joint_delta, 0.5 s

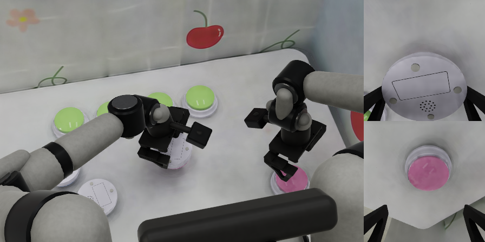R joints -57 55 -75 -102 68 74 2, 321 -261 112, -15 -13 -98, 65 -76 0, 89. L joints -41 25 -63 -91 -27 16 -68, 432 -16 68, -6 -21 -98, -83 56 -7, 87. Camera -176 86 1109, 54 -11 -83, -21 -98 0

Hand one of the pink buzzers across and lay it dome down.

R498483475533485464492501 L474441439548417528469459
